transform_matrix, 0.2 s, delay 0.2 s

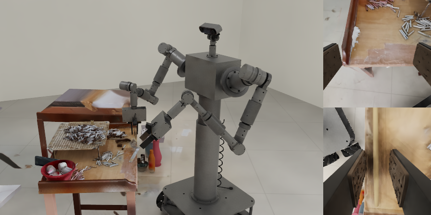R 428 -237 14, 0 0 -100, 92 -38 0, 24. L 607 229 186, 63 -31 -71, -45 -89 -1, 78. Base. Camera 1251 1479 872, -48 -81 -34, -86 51 0
right matrix: 0.384 0.923 0.002 0.428 0.923 -0.384 -0.003 -0.237 -0.002 0.003 -1.000 0.014; gripper: 0.024
left matrix: 0.630 -0.452 0.632 0.607 -0.324 -0.892 -0.315 0.229 0.706 -0.007 -0.708 0.186; gripper: 0.078
base: 0.000 0.000 0.000

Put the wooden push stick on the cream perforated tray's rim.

right gripper: 0.000
left matrix: 0.630 -0.452 0.632 0.607 -0.325 -0.892 -0.315 0.229 0.706 -0.007 -0.708 0.186
